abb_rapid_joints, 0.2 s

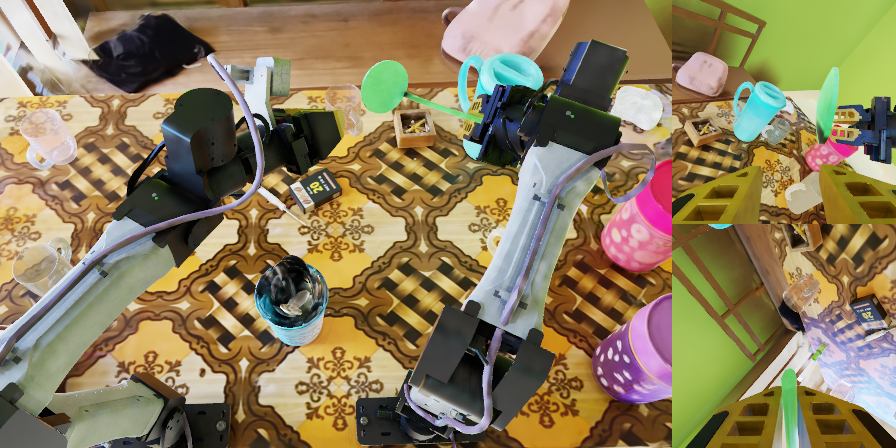R joints -29 82 91 -61 -39 86, 348 -273 328, 72 32 -61, -69 32 -64, 7. L joints -33 71 65 -3 20 -32, 316 -69 375, 60 -78 -15, -60 -57 57, 33. Camera -121 -70 878, 49 -1 -87, -3 -100 -1
T_ROB_R: MoveAbsJ [-28.9,82.2,90.7,-60.8,-39.1,86.2], vmax, fine, tool0;
T_ROB_R: g_MoveTo 6.8;
T_ROB_L: MoveAbsJ [-32.7,71.0,64.6,-2.7,19.6,-32.1], vmax, fine, tool0;
T_ROB_L: g_MoveTo 33.0;

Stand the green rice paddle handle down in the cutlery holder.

T_ROB_R: MoveAbsJ [-28.4,83.8,90.7,-61.3,-40.3,89.8], vmax, fine, tool0;
T_ROB_R: g_MoveTo 0.0;
T_ROB_L: MoveAbsJ [-33.5,73.2,65.5,4.7,21.2,-29.9], vmax, fine, tool0;
T_ROB_L: g_MoveTo 34.3;
